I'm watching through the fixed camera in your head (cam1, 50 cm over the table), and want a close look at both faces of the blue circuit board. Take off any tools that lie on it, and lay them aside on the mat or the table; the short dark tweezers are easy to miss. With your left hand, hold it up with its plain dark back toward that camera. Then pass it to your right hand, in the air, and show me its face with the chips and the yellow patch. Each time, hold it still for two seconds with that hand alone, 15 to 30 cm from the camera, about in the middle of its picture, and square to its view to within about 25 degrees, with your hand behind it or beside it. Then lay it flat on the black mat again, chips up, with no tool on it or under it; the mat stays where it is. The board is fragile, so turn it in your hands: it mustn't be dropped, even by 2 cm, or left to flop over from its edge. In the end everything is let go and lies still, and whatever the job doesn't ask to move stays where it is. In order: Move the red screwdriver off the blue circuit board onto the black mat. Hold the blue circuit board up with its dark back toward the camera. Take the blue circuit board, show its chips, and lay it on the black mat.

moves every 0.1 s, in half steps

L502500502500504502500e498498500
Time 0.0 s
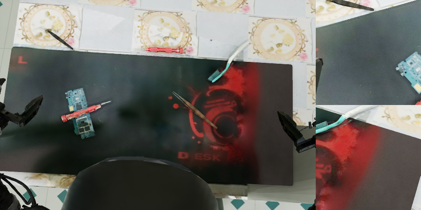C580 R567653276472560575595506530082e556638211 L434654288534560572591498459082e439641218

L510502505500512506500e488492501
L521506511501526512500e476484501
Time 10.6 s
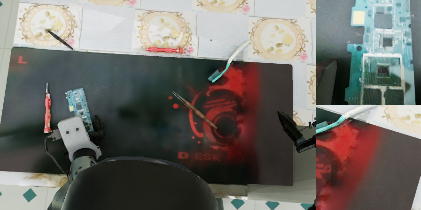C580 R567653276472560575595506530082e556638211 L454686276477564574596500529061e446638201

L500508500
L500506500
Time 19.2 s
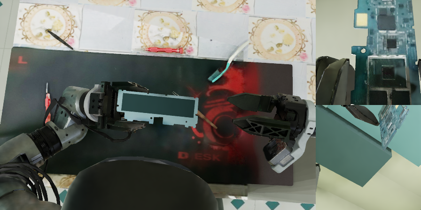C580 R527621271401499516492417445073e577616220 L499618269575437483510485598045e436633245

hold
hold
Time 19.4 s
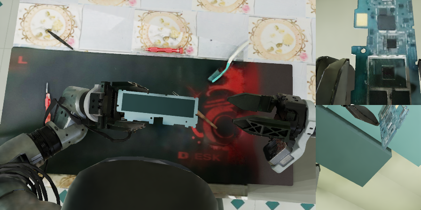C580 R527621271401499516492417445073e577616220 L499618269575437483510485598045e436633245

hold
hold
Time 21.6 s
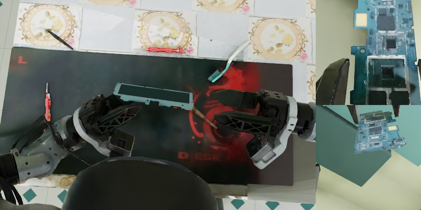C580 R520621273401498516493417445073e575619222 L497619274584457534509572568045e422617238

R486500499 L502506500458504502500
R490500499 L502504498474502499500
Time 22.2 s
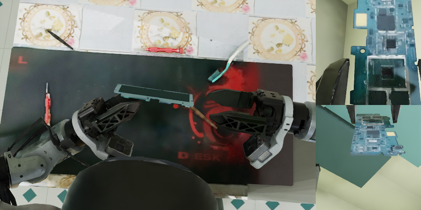C580 R519621273401498516493417445073e575620223 L498619274584463539509581558045e421614238

L500502496
hold
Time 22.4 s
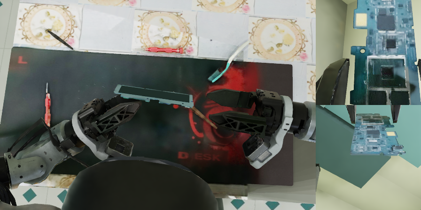C580 R519621273401498515493417445073e575620223 L497619274584463540509581557045e420614238

hold
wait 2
R484496503500496500495
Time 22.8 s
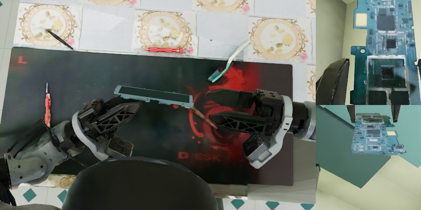C580 R519621273401498515493417445072e574620224 L497620273584463540509582557045e420614238

R468494506502494500495
R452496507502494500491
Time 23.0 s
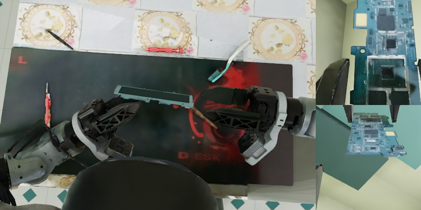C580 R516620274401498514494418444067e574621226 L497620273584463540509582557045e420614238

R448498505500496500493
R450498503500498500492
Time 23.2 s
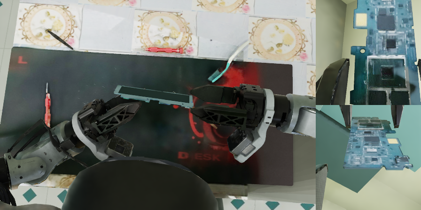C580 R512620275401498513495418444062e573622228 L497620273584463540509582557045e420614238

R460498502500498500495
R476500499500498498491
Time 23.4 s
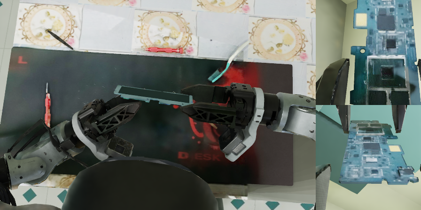C580 R508620275401498512495418444057e571623229 L497620273584463540509582557045e420614238

R488500499500498498493
R496500498
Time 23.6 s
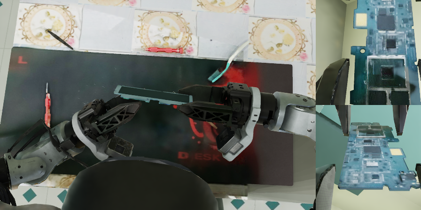C580 R507620275401498512495417444052e571623230 L497620273584463540509582557045e420614238

hold
hold
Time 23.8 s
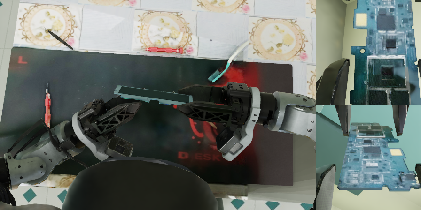C580 R507620275401498512495417444052e571623230 L497620273584463540509582557045e420614238

hold
R500500498502500500495
R500500498502500500495
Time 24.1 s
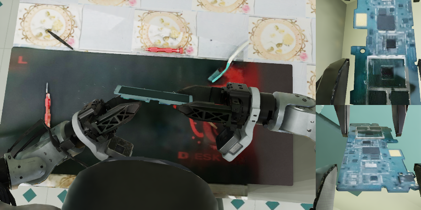C580 R507620275401498512495418444049e571623230 L497619273584463540509582557045e420614238

R500500500500500500490
R500500500500500500490
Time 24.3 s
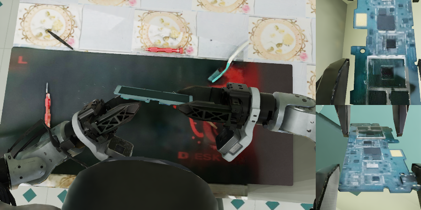C580 R507620275401498512495418444046e571623230 L497619273584463540509582557045e420614238

R500500500500500500490
R500500500500500500495
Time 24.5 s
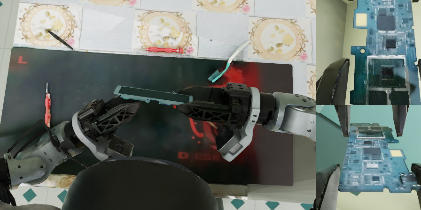C580 R507620275401498512495418444046e571623230 L497619273584463540509582557045e420614238

R500500500500500500495
R500500500500500500495
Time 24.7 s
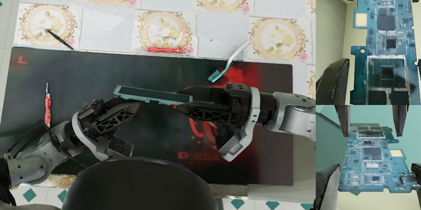C580 R507620275401498512495418444046e571623230 L497619273584463540509582557045e420614238

R500500500500500500505
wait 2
L500502500500500500521
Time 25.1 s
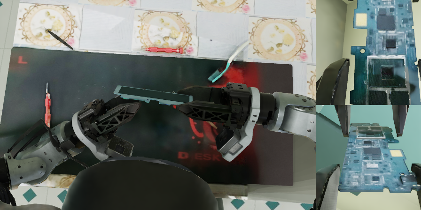C580 R507620275401498512495418444046e571623230 L497619273584463540509582557049e420614238

L500502500500500500521
L500500500500502498514
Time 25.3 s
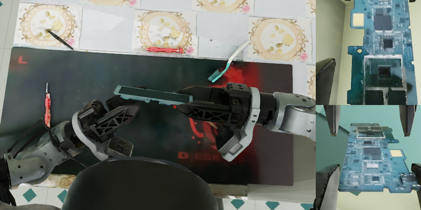C580 R507620275401498512495418444046e571623230 L497620274584464540508582557064e420614238

hold
hold
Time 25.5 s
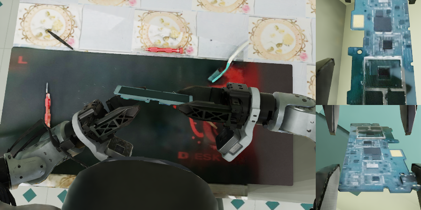C580 R507620275401498512495418444046e571623230 L497620273584463539509582557066e420614238

hold
hold
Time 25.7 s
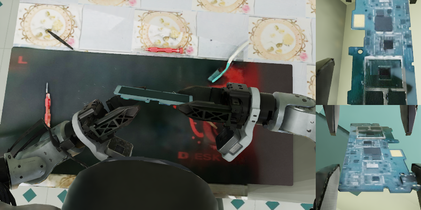C580 R507620275401498512495418444046e571623230 L497620273584463539509582557066e420614238

L476510497
L450524493
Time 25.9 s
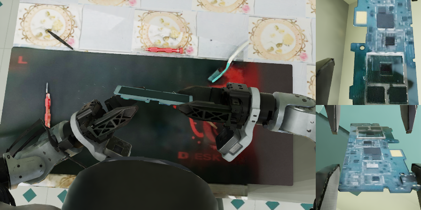C580 R507620275401498512495418444046e571623230 L495621273584462539510581557066e420613237

R502500498490500503500 L420542502
R502500498480498503500 L407550513
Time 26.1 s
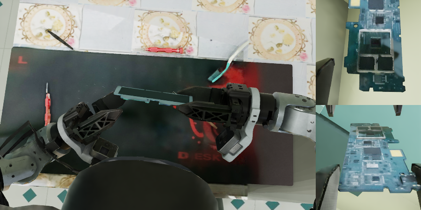C580 R507620275401498512495417444046e571623230 L491623273584462538511581557066e419611236

R502500496464498508500 L405552525
R502500494454496508500 L408552531
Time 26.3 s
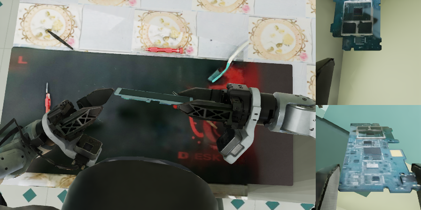C580 R507620274401498511497411454046e572622230 L481628275584462538511581557066e419610236

R504498492443496511500 L423544530
R504498492435494513500 L437536527
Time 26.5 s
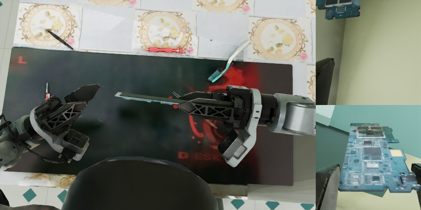C580 R507620273401498511499405470046e572620231 L474632278584462538511581557066e419611237

R504498492429494516500 L463522516
R504496492425494516500 L480512509
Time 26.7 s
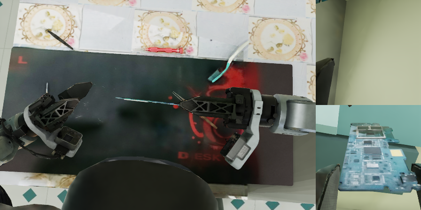C580 R508621272401496510503401490046e573618232 L472634279584462539511582557066e420612237

R504496492425494516500 L492504504
R504496494425496516500 L496502502
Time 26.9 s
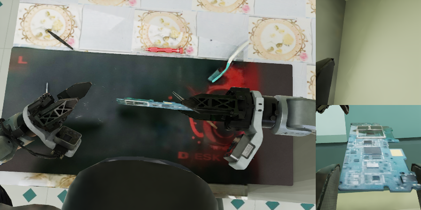C580 R508621271401495509506401511046e575615232 L471634279584462539511582557066e420612237

R504498496423496516500 Le497504490
R504498496423496516500 Le497506488
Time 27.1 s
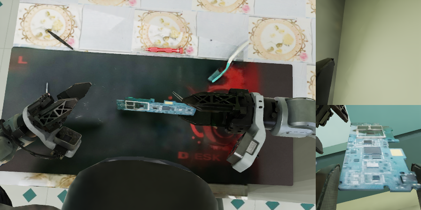C580 R508621270401493509510406533046e575613233 L471634279584462540511582556066e420613237

R506498496423496516500
R506498496425496514500 L500496502
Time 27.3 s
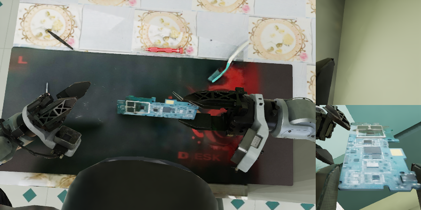C580 R508621269401491509512416553046e576610233 L471634279584462540510582556066e420613236

R506498496425496514500
R504500496425496514500
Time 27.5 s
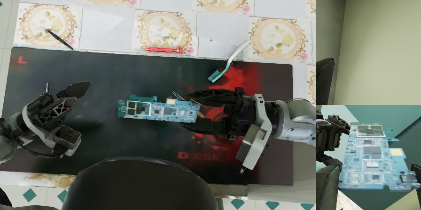C580 R508620268401490509514430570046e576608234 L471634279584462539510582557066e420613236

R506500496429498514500
R504500496435498513500
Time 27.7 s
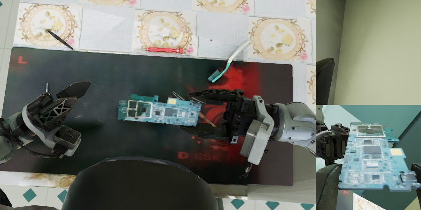C580 R509620267401488511516446583046e577607233 L471634279584462539510582557066e420613236

R504500498445498511500
R502500498454498508500
